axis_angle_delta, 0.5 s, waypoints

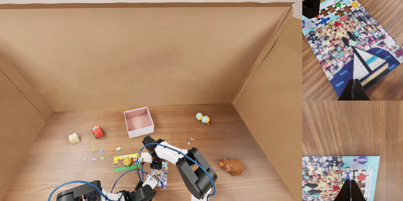R 257 -70 32, 3 2 -100, 98 -18 2, 3. L 151 -41 16, 51 -51 -69, -71 -70 -1, 2. Camera -47 -32 909, 70 -3 -72, -6 -100 -1

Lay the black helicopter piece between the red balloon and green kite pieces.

right position: 8.6 -12.8 3.3; rotation: -0.01 0.03 -1.00 31.7; gripper: 3.1
left position: -0.1 0.1 -0.2; rotation: 0.92 0.38 -0.06 1.4; gripper: 0.3
